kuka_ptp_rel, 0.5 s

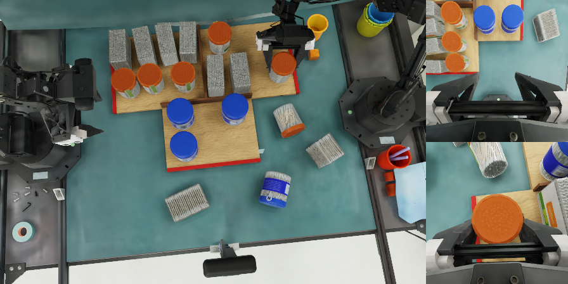R joints -50 18 25 28 78 -149, 151 -214 50, -64 7 -77, 8 100 2, 60. L joints 0 -43 38 0 72 0, 1 247 247, -1 -40 -92, -100 0 1, 66. Camera -236 12 930, 21 -1 -98, -10 -99 -1

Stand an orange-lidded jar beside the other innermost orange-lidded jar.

R: PTP_REL {A1 -0.46, A2 -3.71, A3 -1.67, A4 0.41, A5 3.28, A6 2.30}
R: GRIP(38.3)
L: GRIP(66.8)
